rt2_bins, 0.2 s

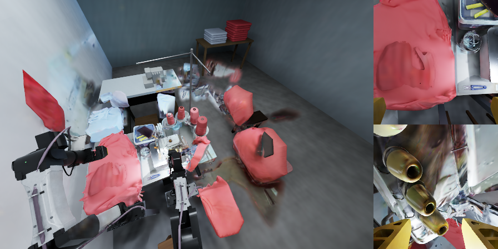R 255 -163 187, 82 14 -55, -57 22 -79, 46. L 274 207 430, 45 -3 -89, -1 -100 3, 94. Camera -83 -173 976, 57 -20 -80, -32 -95 0

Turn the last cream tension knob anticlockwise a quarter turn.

0 127 128 127 149 132 114 143 128 128 128 128 128 128 0
